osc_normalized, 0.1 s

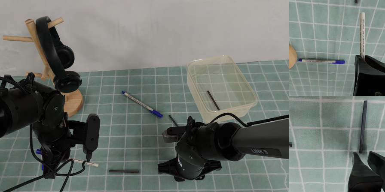R 238 -50 20, 6 -1 -100, 4 -100 1, 20. L 258 245 112, -1 13 -99, -100 0 1, 8. Camera 35 38 641, 60 2 -80, -1 -100 -4

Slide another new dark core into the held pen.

[-0.001, 0.001, -0.005, 0.000, 0.000, 0.000, 0.59, 0.000, 0.000, 0.000, 0.000, 0.000, 0.000, 1.00]
